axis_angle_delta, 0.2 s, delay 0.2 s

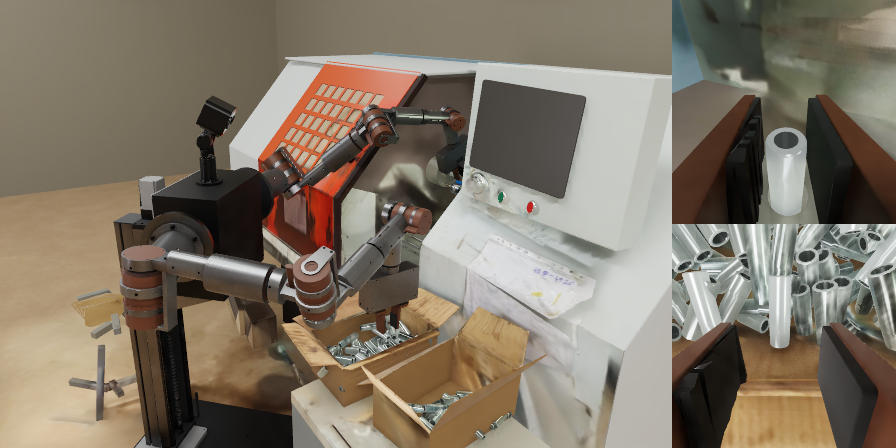R 592 -153 151, 0 0 -100, 68 73 0, 32. L 711 803 282, 20 42 -88, -66 -61 -44, 17. Base. Head 16 28. Camera 758 -1310 832, -23 91 -34, 97 25 0

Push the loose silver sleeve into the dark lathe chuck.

right position: 0.0 0.0 0.0; rotation: 0.26 0.55 0.79 0.1; gripper: 3.2
left position: -1.4 1.4 0.0; gripper: 0.0
base: 0.0 0.0 0.0
